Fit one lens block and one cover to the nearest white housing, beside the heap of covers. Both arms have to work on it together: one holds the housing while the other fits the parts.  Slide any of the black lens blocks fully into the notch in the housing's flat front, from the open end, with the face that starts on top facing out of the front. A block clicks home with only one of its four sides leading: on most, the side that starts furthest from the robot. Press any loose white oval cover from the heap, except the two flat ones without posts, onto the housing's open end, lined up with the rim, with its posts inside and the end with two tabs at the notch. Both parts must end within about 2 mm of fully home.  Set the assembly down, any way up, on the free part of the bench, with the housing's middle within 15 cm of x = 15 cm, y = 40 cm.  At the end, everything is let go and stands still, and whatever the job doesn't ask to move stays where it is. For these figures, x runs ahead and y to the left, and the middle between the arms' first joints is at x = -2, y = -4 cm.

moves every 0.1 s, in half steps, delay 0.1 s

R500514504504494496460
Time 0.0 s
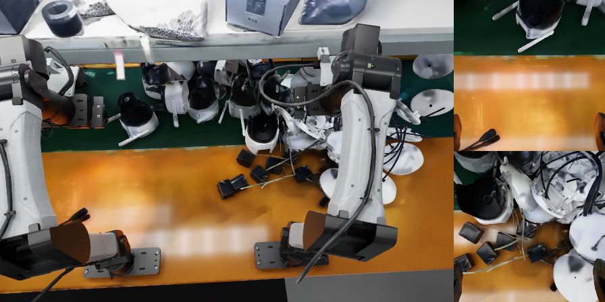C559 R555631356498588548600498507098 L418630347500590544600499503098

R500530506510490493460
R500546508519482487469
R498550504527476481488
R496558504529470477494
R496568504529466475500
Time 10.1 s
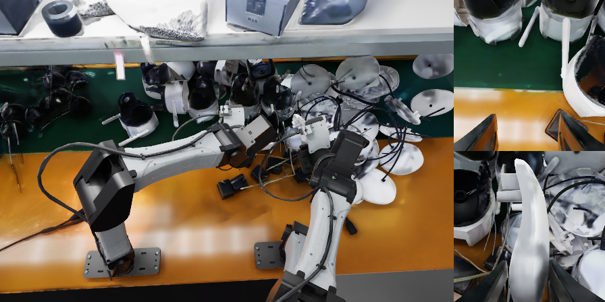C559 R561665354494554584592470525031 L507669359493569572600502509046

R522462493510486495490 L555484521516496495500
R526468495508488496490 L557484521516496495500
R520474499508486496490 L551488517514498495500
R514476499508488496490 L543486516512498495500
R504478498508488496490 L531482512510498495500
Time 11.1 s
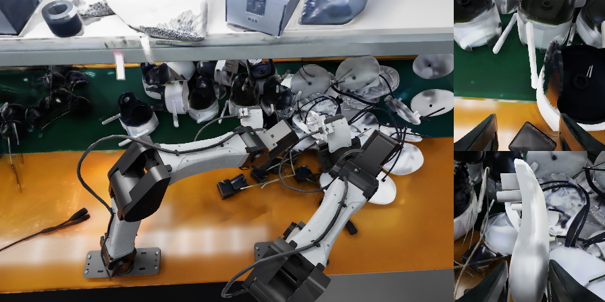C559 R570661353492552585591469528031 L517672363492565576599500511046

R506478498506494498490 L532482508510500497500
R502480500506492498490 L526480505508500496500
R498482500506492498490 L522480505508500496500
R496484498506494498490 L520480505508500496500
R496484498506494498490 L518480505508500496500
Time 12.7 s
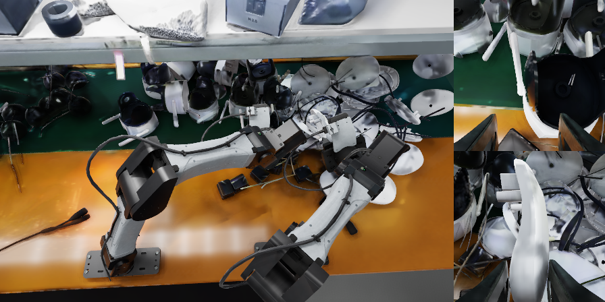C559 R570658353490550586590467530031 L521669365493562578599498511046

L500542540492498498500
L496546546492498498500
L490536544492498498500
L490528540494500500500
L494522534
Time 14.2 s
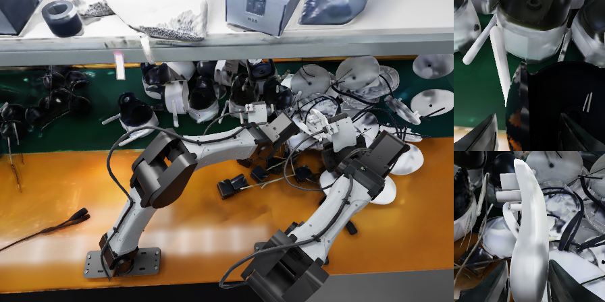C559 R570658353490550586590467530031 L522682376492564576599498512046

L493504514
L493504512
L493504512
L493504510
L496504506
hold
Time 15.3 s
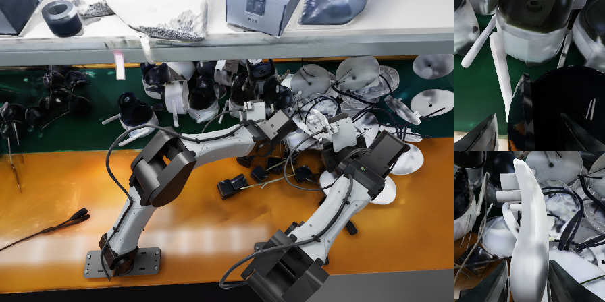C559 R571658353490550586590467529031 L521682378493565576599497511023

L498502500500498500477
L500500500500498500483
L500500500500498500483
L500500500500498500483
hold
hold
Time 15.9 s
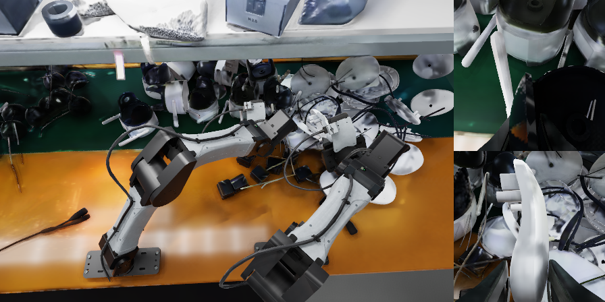C559 R571658353490550586590467529031 L521682378493565575599497512018

hold
hold
L500476498502500500490
L502452498506500500490
L506422498510500499490
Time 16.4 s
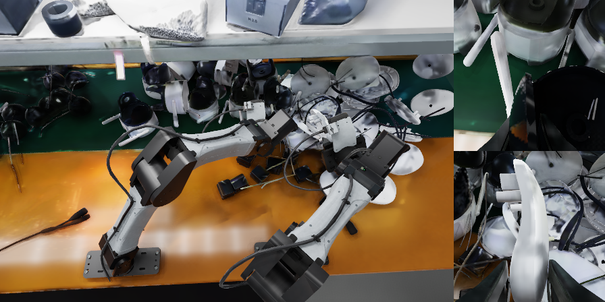C559 R571658353490550586590467529031 L520682378491566574599499512018

L512394501516500497490
L512396503518500495490
L502386494518498491490
L491376482516498491490
L495380482517500487490
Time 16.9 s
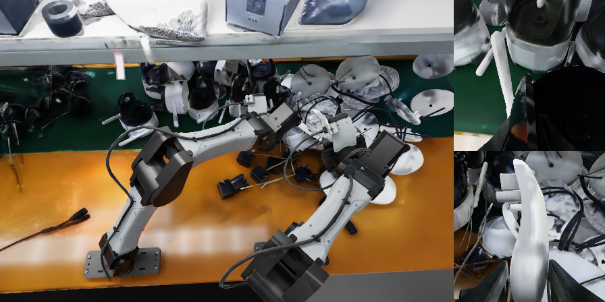C559 R571658353490550586590467529031 L520676378488565575599503514018

L479380473513496477490
L458392460507494472490
L439412449502492470490
L427436442496490470490
L423456440491490472490
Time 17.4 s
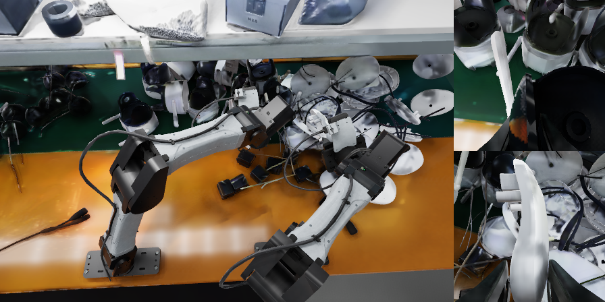C559 R571658353490550586590467529031 L512663371491566574598495516018

L421464442489488471490
L440466461495490476490
L440468463495490472490
L432476458492488470490
L418478454488486467490
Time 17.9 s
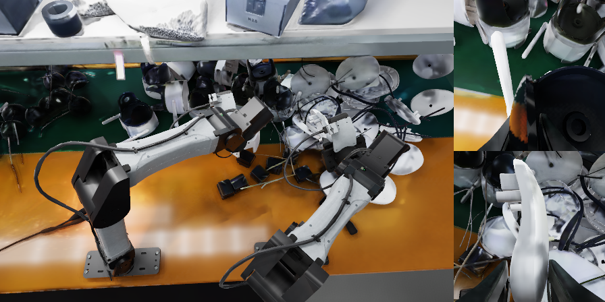C559 R571658353490550586590467529031 L500661364494572569596487523018

R480504501502496496490 L414478456488484461490
R460506500505492490490 L416484456486482459490
R454510500505492490490 L432490460486486463490
R438530499503490490490 L442496465488488465490
R428542498499490490490 L446504465486488465490
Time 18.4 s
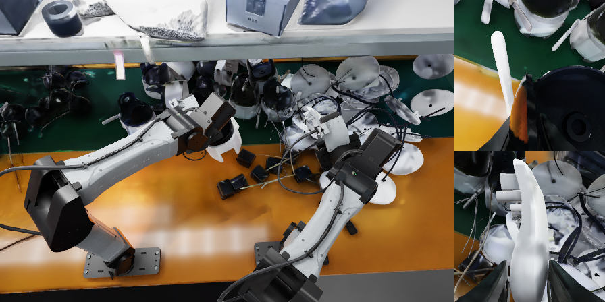C559 R565655353490546588585458532031 L483660358500579561589472537018

R422546496499490488490 L444506467486488465490
R426544498501494486490 L447504471488488463490
R430546498501496484490 L451504471488488463490
R432548498499498484490 L455504472490488463490
R462544500497506488490 L475500477494494470490
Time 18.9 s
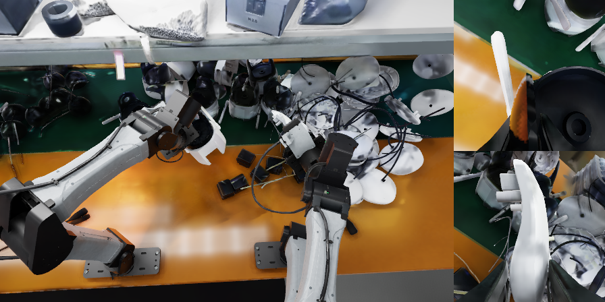C559 R543657353479540589571443542031 L468663354507585552576462552018

R466546502497508488490 L475502477494494470490
R458544504499506484490 L471504476492494468490
R440544503501500480490 L459506474490490465490
R468540502499508484490 L477500477495496472490
R470546504499510482490 L481502475494498470490
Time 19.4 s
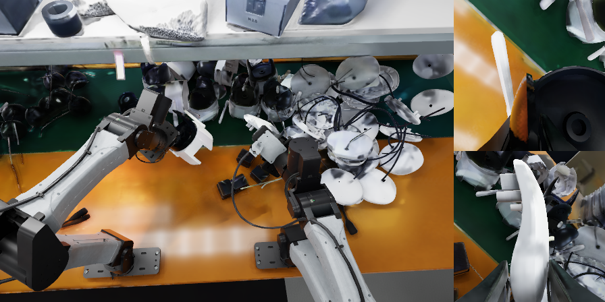C559 R528659352475538589560434545031 L458665353514587548564455562018

R460548506501506478490 L475506473492498470490
R440554503501500474490 L465508472492494466490
R466552502499506478490 L481504473495500474490
R470554500499506476490 L485502471495502472490
R460552498503502474490 L481504471494502470490
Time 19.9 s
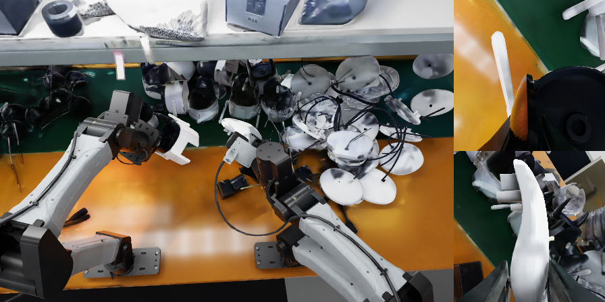C559 R516661353474537589551427545031 L450668351521587544552452571018

R440558495506496470490 L469506470494498466490
R464558496501500474490 L487502475497502472490
R468562492503500472490 L491500476499504472490
R460560490507498472490 L487502475498502468490
R445568487508492468490 L475506475496498466490
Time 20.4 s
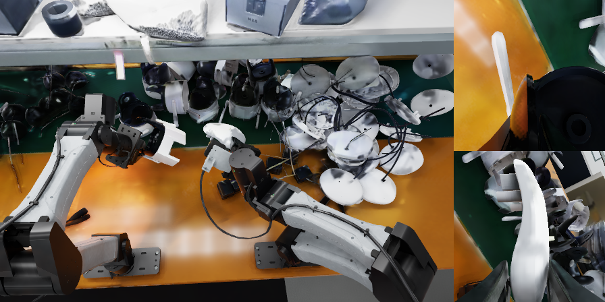C559 R501667353471534590539419543031 L439670349531587539536451579018

R471564488504496470490 L491504480497504472490
R475566487504496468490 L495508482498504470490
R465566484508494470490 L489508481498502468490
R451578479508490466490 L479508481496498466490
R473568483504496470490 L493500486501502472490
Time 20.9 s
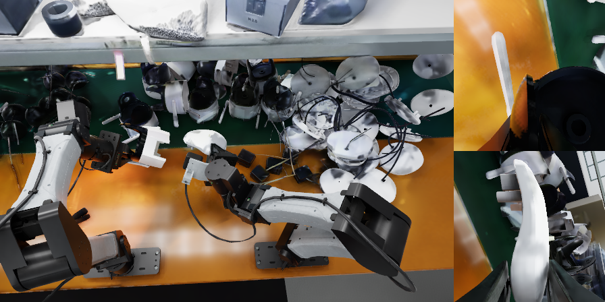C559 R490674351468533589525413541031 L431674346539585535523454586018

R477566483506496470490 L488496491504502470490
R465558484509494472490 L478492493504498466490
R461560482507492472490 L472492497504496466490
R469556486507494474490 L464486506510494466490
R472538493509496484490 L462482508512494467490
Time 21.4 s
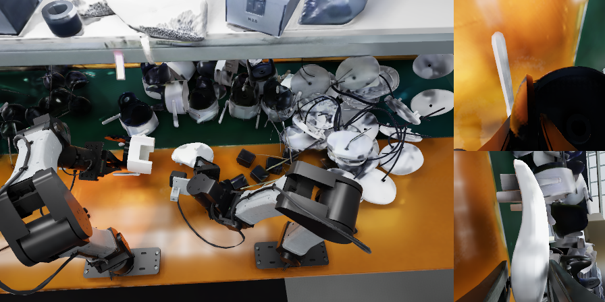C559 R480686348467536587507409540031 L422679341551581529507463593018

R480532495507498486490 L465482510512494471490
R490534495505500488490 L473482513513494475490
R496530496504502492490 L477480513515496479490
R498530496502502494490 L481480513515494481490
R502528496502502494490 L485480513517496485490
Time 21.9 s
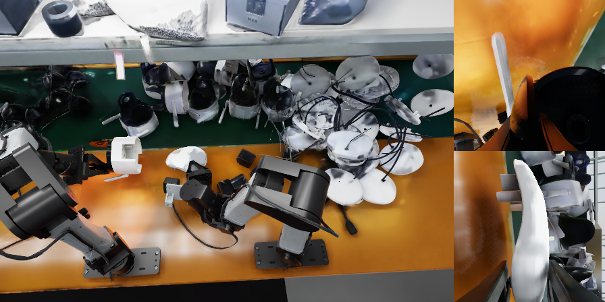C559 R476692347466535587501407537031 L412681339562574528493469595018

R502520496 L493478516517496487490
R504520494502502494490 L495476516517496489490
R504522494 L497478516515496489490
R504524496 L495478514515496489490
R504528496 L495480514515496489490
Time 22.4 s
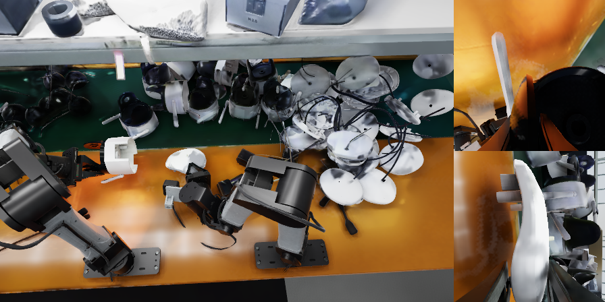C559 R475695347466535587500407537031 L409682338565571528490471595018

R504526496 L495480516514496491490
R506518494 L499478516516496493490
R506512494 L503476516516496493490
R506508496 L507474516516496493490
R506508496 L507476516516496495490
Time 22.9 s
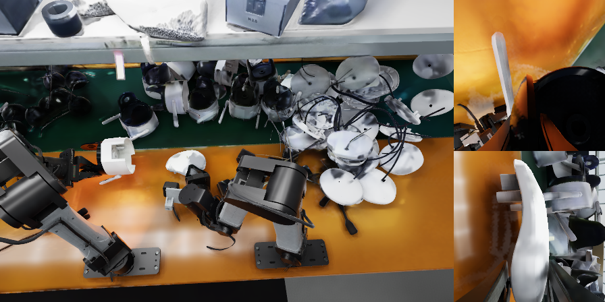C559 R475697347466535587500407537030 L408683338566570529489472595018

R506508496 L507476516516498495490
R508508496 L507476516514498495490
R508508496 L507478514514498495490
R508506496 L503482512510498497490
R506506496 L504486508508498498490
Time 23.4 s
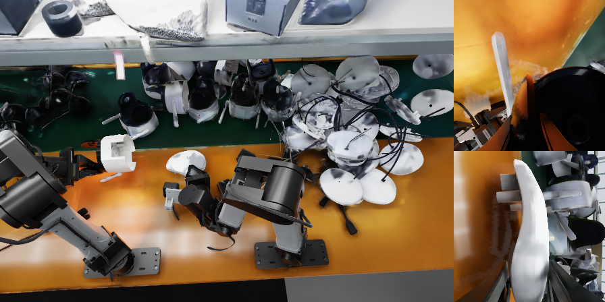C559 R475697347467534588500407536030 L408681339568566532487468594018

R506506498 L502490504
R506506498 L500494502
R504506498 L500496500
R504504498
R504504498
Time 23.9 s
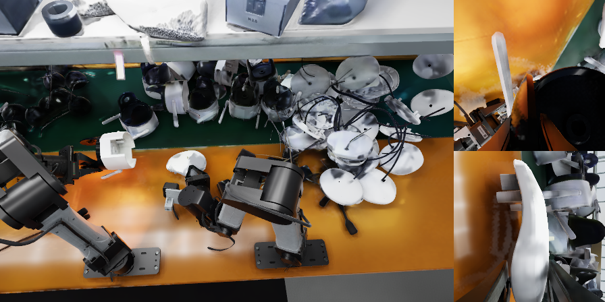C559 R475697347467534588500407536030 L409680340568565534486465593018

R504504498
R504504498
R504504498
R504502498
R502502498
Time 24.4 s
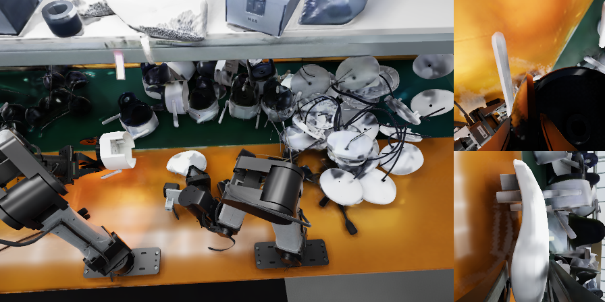C559 R475697347467534588500407536030 L409680340567565534486465593018

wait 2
R502502500498500500533
R502502500498500500533
R500500500500500500526
R494492502
R494492504
R492492504
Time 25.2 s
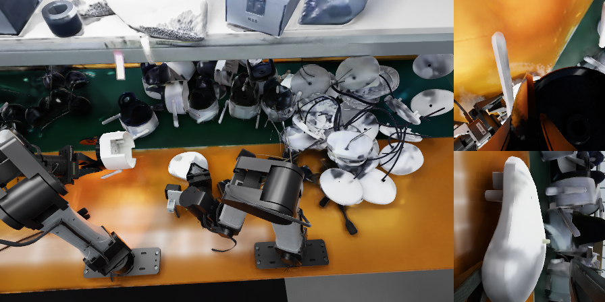C559 R476699347468535588497407537062 L409680340567565534486465593018

R500496492
R509498480
R524498465
R538494458
R546472466496508508500
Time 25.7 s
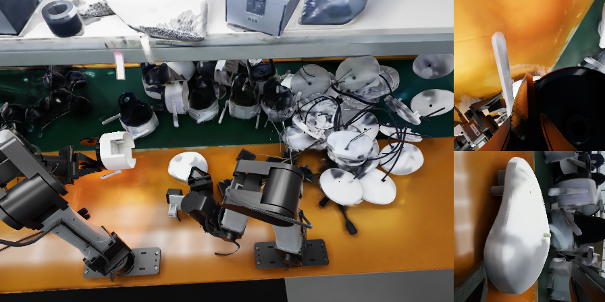C559 R478699342466536587497407537062 L409680340567566534487465593018

R549460475489514511500
R551436489483524523500
R548424496478530531500
R548420506476536541500
R539418514475538549500
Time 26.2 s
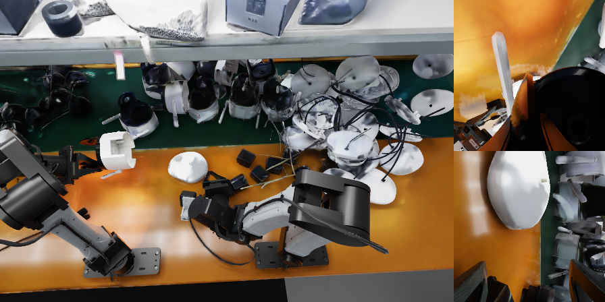C559 R492692337477548585500413549062 L409680340567566534487465593018

R549438519471540549500
R557458519470538546500
R559474519468534544500
R561482517468532540500
R533486512476520533500
